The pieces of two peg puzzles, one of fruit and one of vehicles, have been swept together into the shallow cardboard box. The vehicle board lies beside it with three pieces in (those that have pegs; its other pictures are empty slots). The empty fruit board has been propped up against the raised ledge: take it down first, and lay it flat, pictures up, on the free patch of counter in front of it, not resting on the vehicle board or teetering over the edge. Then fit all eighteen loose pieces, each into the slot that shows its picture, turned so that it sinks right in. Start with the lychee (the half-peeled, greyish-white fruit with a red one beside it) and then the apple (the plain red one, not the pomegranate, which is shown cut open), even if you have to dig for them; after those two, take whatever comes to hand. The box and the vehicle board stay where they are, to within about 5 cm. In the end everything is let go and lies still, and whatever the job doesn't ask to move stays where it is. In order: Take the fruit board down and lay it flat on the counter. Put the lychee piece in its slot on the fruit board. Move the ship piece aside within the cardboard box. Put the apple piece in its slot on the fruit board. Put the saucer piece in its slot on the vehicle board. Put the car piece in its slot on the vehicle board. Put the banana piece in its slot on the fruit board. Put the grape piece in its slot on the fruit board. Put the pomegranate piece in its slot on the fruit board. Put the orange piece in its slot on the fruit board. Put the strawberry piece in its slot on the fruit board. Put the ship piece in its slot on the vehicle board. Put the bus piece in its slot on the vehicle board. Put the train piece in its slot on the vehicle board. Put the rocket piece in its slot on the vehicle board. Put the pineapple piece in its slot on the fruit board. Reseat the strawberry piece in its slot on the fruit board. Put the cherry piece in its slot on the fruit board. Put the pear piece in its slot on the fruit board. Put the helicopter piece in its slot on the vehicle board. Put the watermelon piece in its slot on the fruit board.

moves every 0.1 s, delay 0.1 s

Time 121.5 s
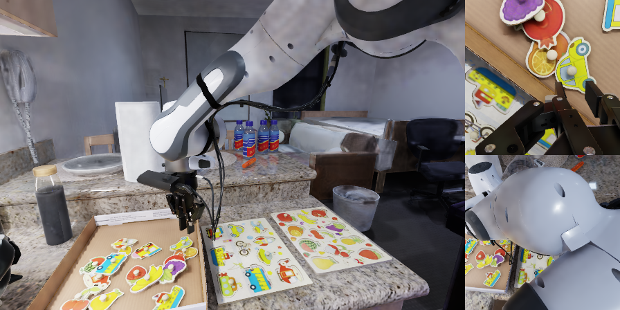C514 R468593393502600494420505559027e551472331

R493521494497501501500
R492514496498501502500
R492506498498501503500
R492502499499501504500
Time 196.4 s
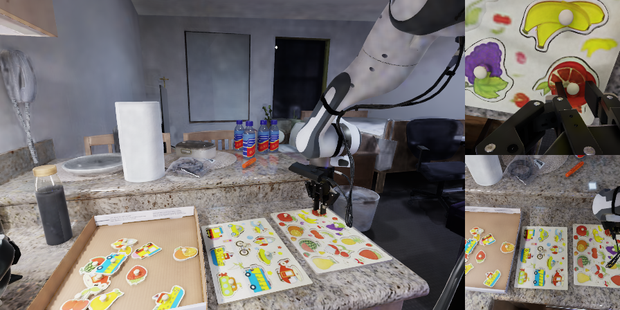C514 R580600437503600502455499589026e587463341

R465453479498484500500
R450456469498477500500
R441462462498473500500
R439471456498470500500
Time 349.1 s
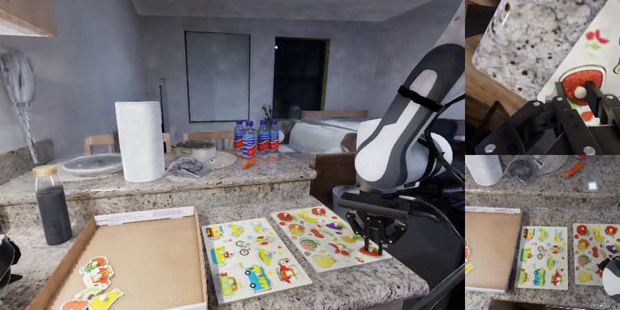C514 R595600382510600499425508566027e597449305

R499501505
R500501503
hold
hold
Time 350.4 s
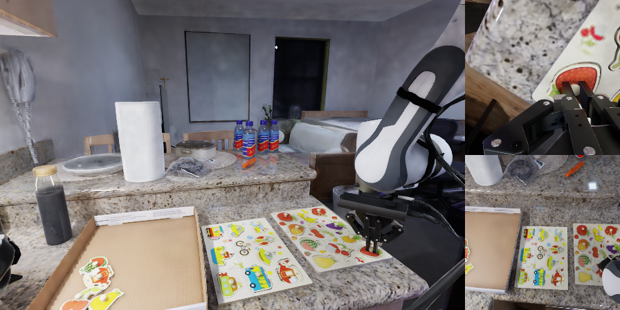C514 R595600383509600501425506566012e597449305

R500500500500500500488
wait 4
R499496500
R499491500
R498480500500500501490
R498470499499500502490
R497461497498500505490
R496457495497500509490
R496462494498499509490
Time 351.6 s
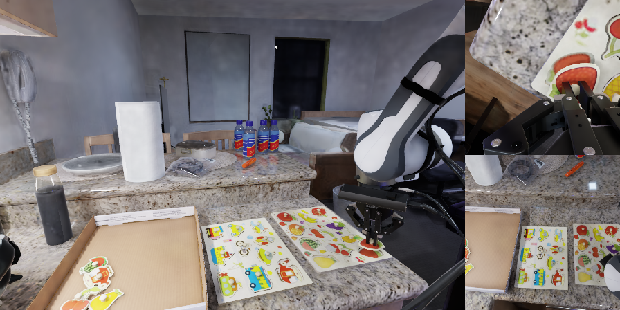C514 R596594385509600501426506567012e598448300

R495470493498498509490
R494481492498498507490
R492490492497498505490
R492495492497498504490
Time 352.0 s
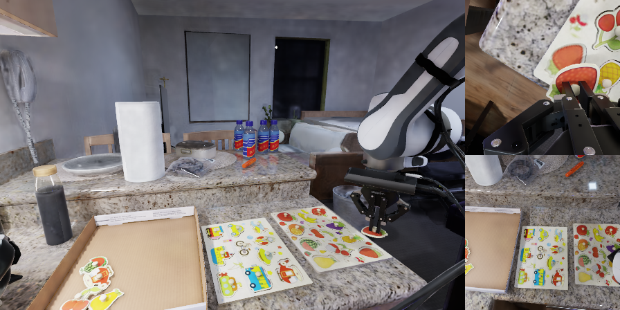C514 R596586385504600501425502567012e601448292

R492497492497498504490
R492498493497499504490
R493497493498499504490
R495497495498499503490
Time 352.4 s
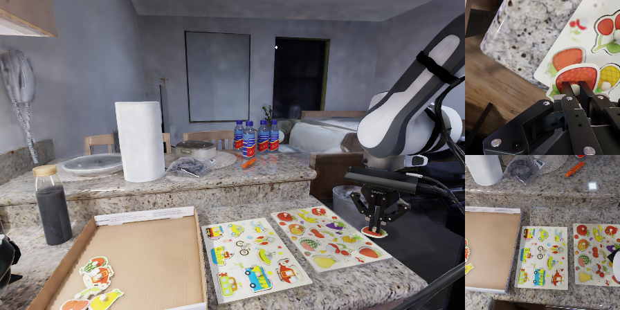C514 R596586384502600500425502566012e602448291

R497497497
R498498499
hold
hold
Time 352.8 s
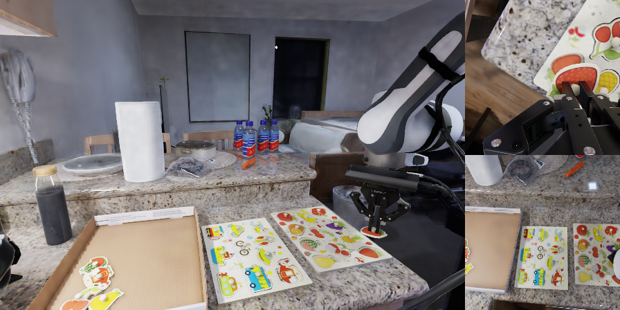C514 R594585383500600499424501566012e602448290

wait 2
R501507500500499498490
R502514500500498497490
R503529500500498497490
R503543501501498497490
R503544501501498497490
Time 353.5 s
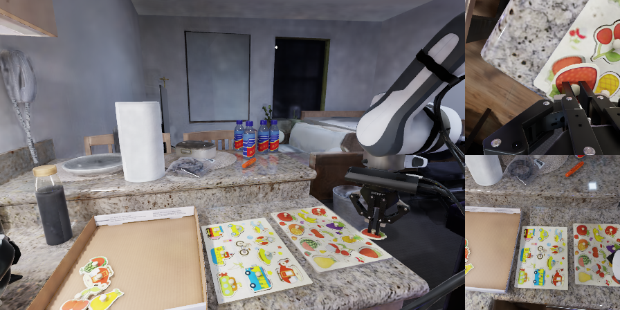C514 R594587383500600498424502565012e602448292

R503540501501498497490
R502527502
R501516502
R501508503
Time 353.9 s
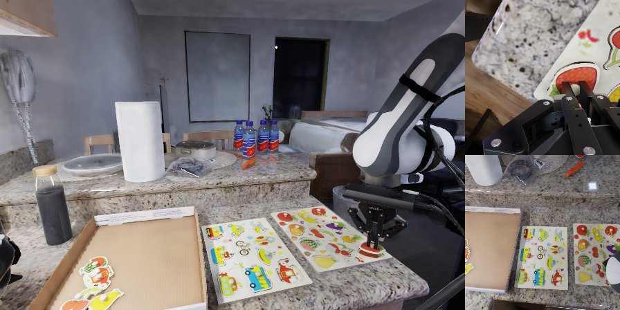C514 R595597382502600497424503564012e599448302

R500505503
R500504504
R500504503
R501504502
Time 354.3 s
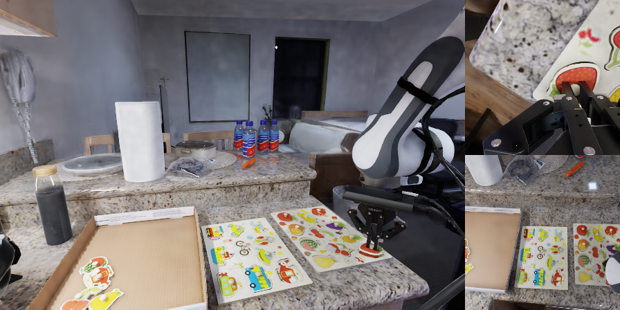C514 R595598383502600498424503564012e599448303

R501504500
R501503499
R500502498
hold
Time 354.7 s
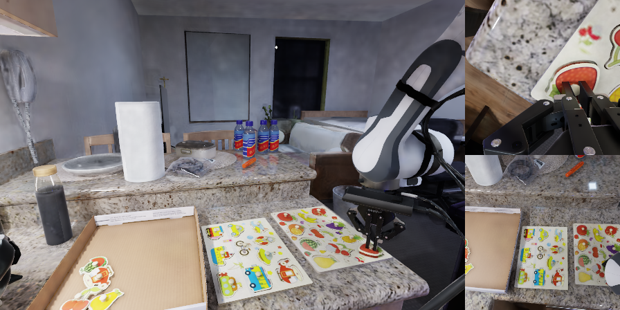C514 R595599383503600499423503563012e598449304

hold
hold
hold
R501502500
R501505500
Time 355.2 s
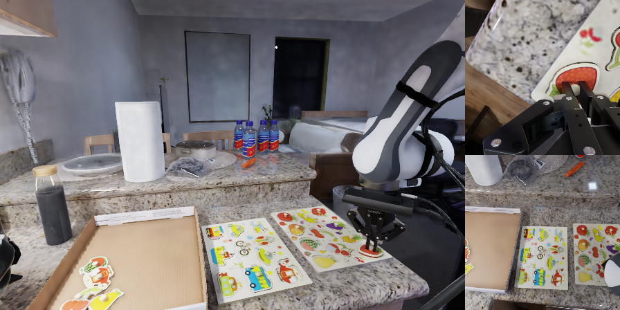C514 R595599383503600499423503563012e598449305

R502508500
R502507500
R502505500
R502503501
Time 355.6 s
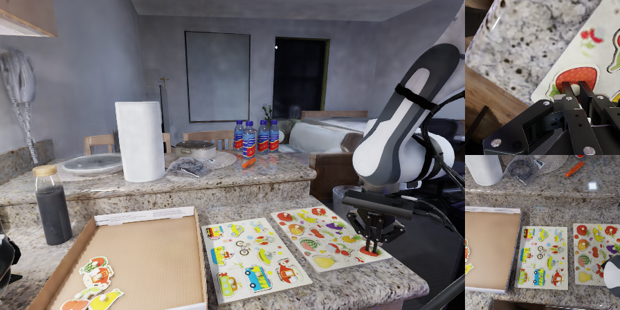C514 R595600383503600499423503563012e598449306

R502502501
R502501501
R502501501
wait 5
R500501502
R499502502
R499502502
R499502502
R499502502
R499502502
R499502502
R499502502
R499502502
R499502502
R499501502
R499501502
R499501502
R499501502
R499501501
hold
hold
R499501501499500500515
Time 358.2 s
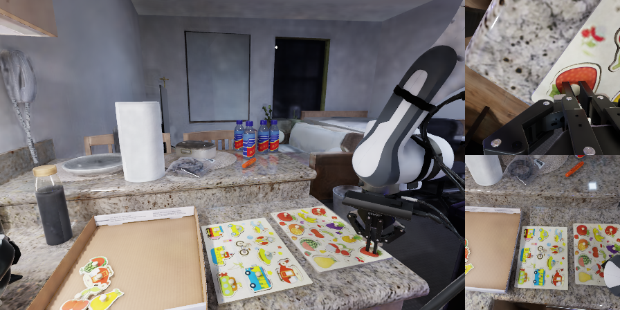C514 R595601383503600499423503564012e598449307

R499501501499500500515
R499501501499500500515
R499501500500500500506
R498500499
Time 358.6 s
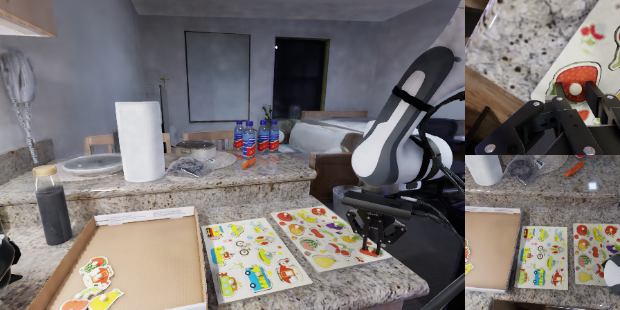C514 R595601384503600499424503564027e597449307

R498500498
R498500498
R498500498
R498500498
R498500498
R499500498
R499493498
R499486498
R495474497500499500500
R491461496499498500500
R473455494500493500500
R457452491501489500500
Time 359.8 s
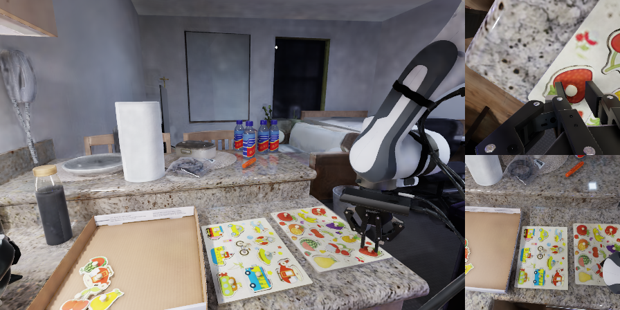C514 R593597383503600498422504562027e598449304

R440460486501485500500
R430467483501483501500
R425476481500483501500
R425483480499482500500
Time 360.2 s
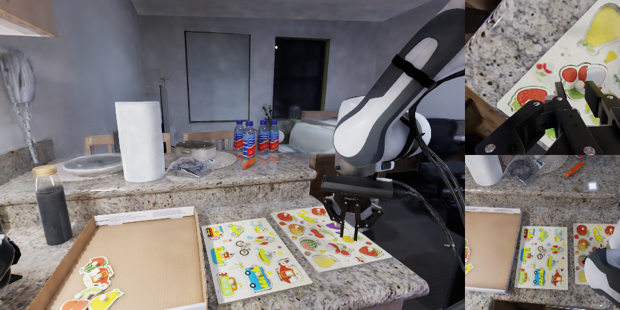C514 R574588380503600500412503548027e599448294

R425487482499482500500
R425490484499482499500
R425493487499482499500
R425495488499482499500
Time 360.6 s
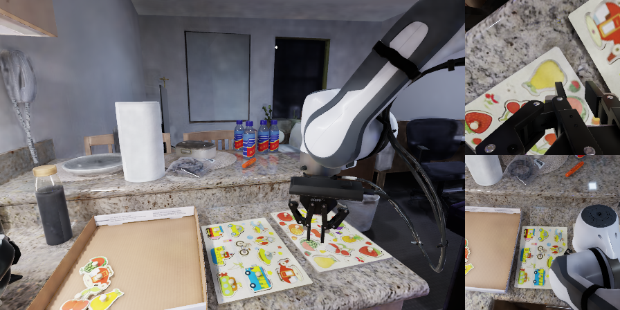C514 R549586373502600501404502528027e596448294

R424497490498482499500
R423498491498482499500
R422499491498481498500
R422499492498481498500
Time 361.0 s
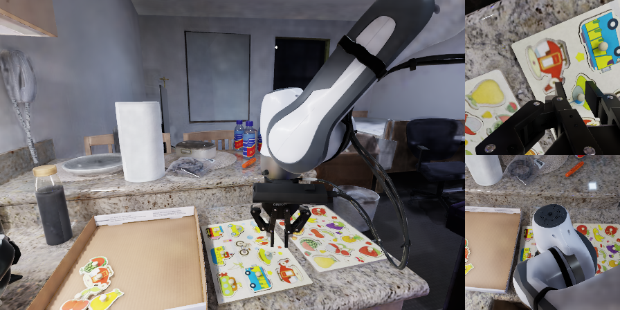C514 R525586368502600502400502508027e589448299

R421499493498481498500
R422498494498480498500
R422498496499479497500
R422498498500479497500
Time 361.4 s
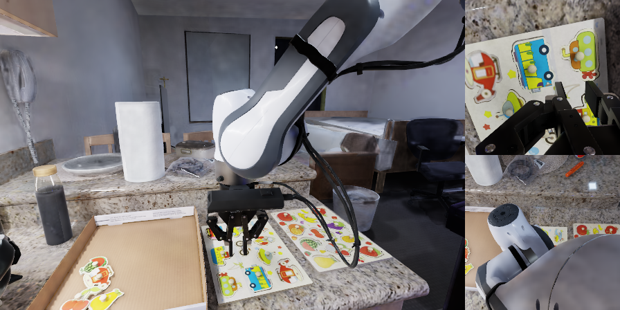C514 R501586361501600500401501488027e578451307

R422498499500479497500
R422499500501479497500
R421499501501478497500
R420499502501478497500
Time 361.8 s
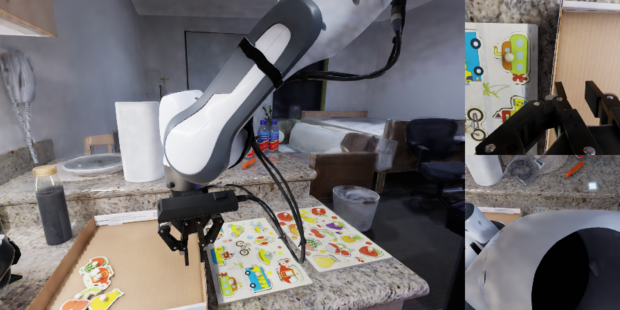C514 R476587356501600500406501467027e566456314

R419498503501478497500
R418498504502479497500
R418498505502479497500
R417498505502479497500
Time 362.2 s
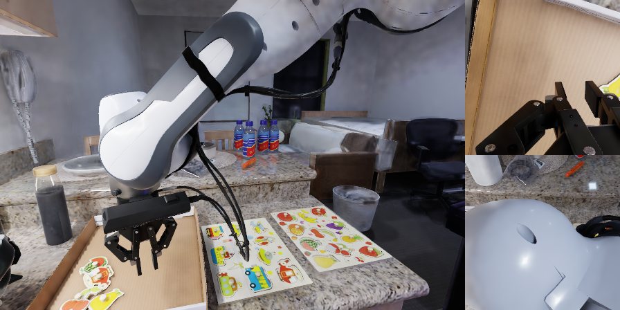C514 R453588350501600500415501447027e552466320

R420498506502480497500
R423498507503481497500
R434497510503483497500
R443497512503486498500
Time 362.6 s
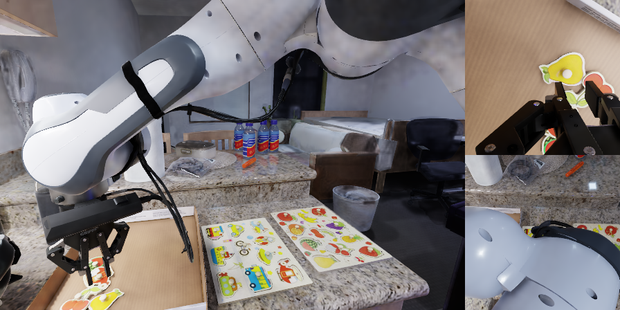C514 R430588345502600499427501431027e539479322

R457495515503490498500
R469493518504493499500
R481492519504495499500
R490490519504497499500
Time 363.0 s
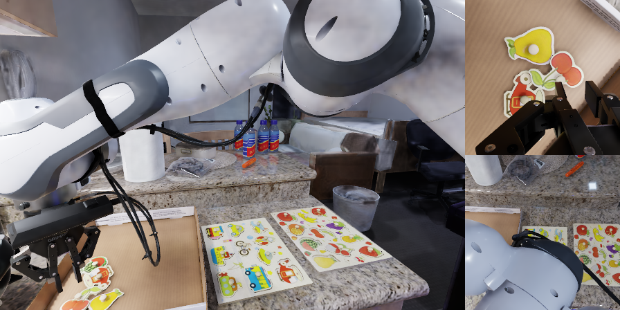C514 R418590344503600499434501425027e530491323

R496489519504498499500
R498488518504499498500
R500487517505499498500
R500487516505499498500
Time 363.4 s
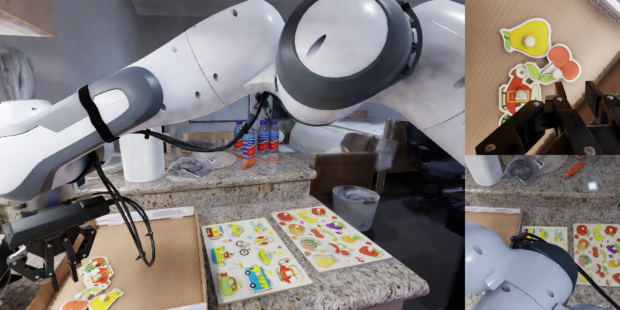C514 R416590345503600499435501424027e528494323

R500490513504499499500
R500494509
R500498506
R501501503
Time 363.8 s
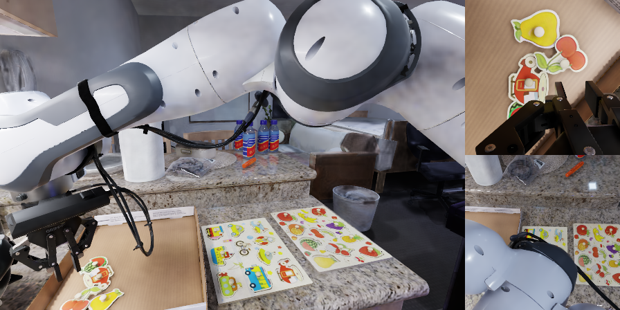C514 R416587348504600502436504423027e528494323

R501502501
hold
hold
hold
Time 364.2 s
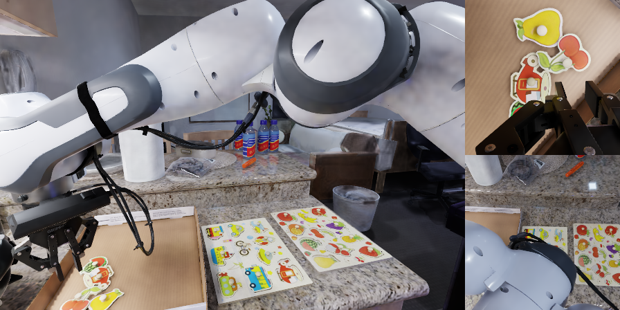C514 R416588348504600502436505423027e528494322

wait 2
R502504499500500499500
R504509497501500497500
R508520495501500494500
R510529493502500492500
R508532494502500493500
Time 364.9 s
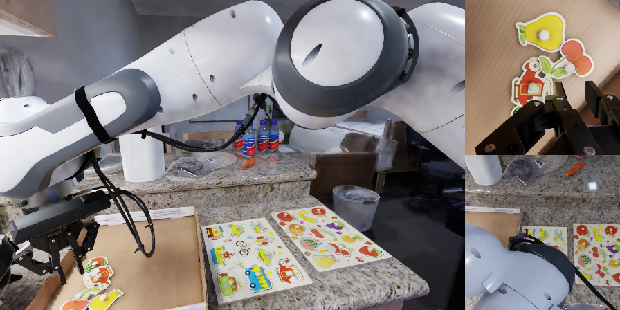C514 R418591348508600503437507423027e527496322

R505531497501501495500
R502523499501502498500
R501516501
R499507502
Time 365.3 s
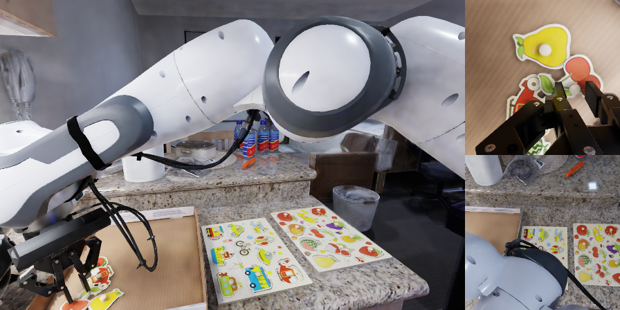C514 R421600346513599504439512422027e525500321

R497502501
R496501501
R496501500
R497501500
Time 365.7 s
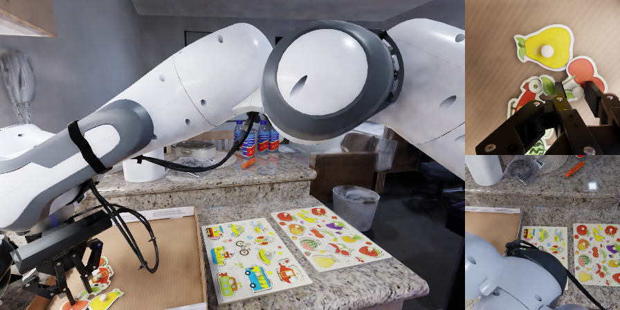C514 R421600347514599504438512422027e525500321

R497502500
R497502500
R498502499
hold
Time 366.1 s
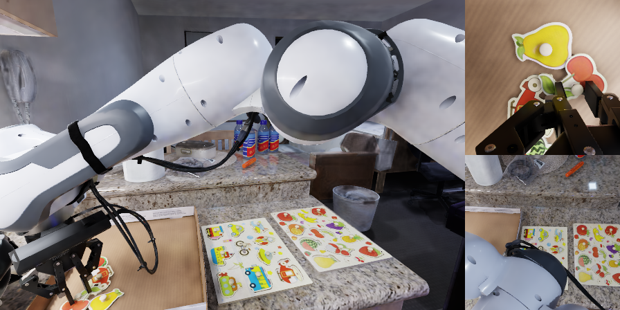C514 R420601347513599505437512423027e525500321

hold
hold
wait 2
R500500500499500500473
R500500500499500500473
